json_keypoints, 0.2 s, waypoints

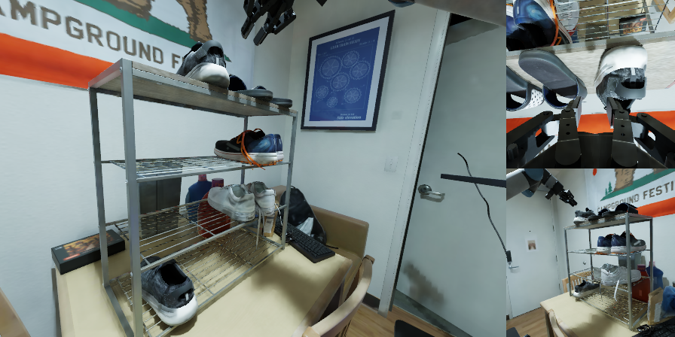R 588 36 763, 79 -11 -60, 17 98 5, 32. Camera 260 416 515, 62 -77 -16, -77 -63 6
{"arm": {"points": [493.2, 48.9, 835.3, 583.9, 10.4, 762.1, 592.7, 61.6, 764.5]}}

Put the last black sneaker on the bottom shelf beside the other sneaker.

{"arm": {"points": [496.8, 104.7, 833.3, 586.6, 60.9, 761.8, 596.9, 112.2, 762.4]}}
